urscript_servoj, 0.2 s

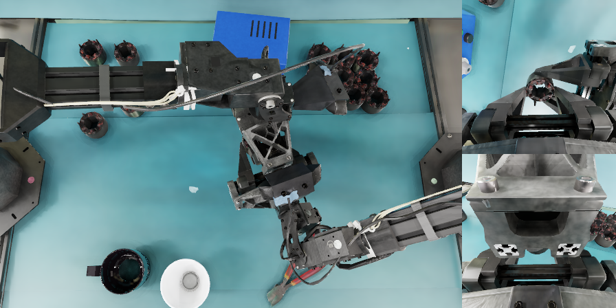R joints 20 28 24 99 -79 -39, 57 -43 93, 91 33 -24, 34 -94 1, 45. L joints 7 34 -24 0 80 -13, 61 -42 108, 1 -1 -100, -94 -35 0, 47. Camera -129 3 677, 28 0 -96, 0 -100 0
servoj([0.3574, 0.4899, 0.4251, 1.7254, -1.3823, -0.6822]) # right
rq_move(77) # right
servoj([0.1223, 0.5871, -0.4193, -0.0001, 1.3906, -0.2350]) # left
rq_move(67) # left

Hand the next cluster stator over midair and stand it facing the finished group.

servoj([0.3548, 0.4881, 0.4253, 1.7235, -1.3820, -0.6784]) # right
rq_move(177) # right
servoj([0.1223, 0.5869, -0.4193, -0.0002, 1.3904, -0.2282]) # left
rq_move(27) # left
